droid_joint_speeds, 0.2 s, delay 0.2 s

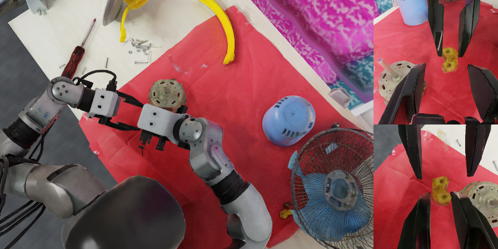R joints -92 -8 56 6 28 44 56, 188 171 149, -28 64 -72, 87 49 9, 18. L joints 34 54 45 -29 -42 9 -67, 173 203 151, 50 -75 -44, -85 -51 -11, 44. Camera 123 -13 949, 15 16 -98, 74 -67 0

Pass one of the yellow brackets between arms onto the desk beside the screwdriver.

[0.01, -0.01, 0.00, -0.01, 0.00, -0.01, 0.00, 1.00, 0.00, -0.02, -0.05, -0.02, 0.04, -0.02, 0.02, 0.58]
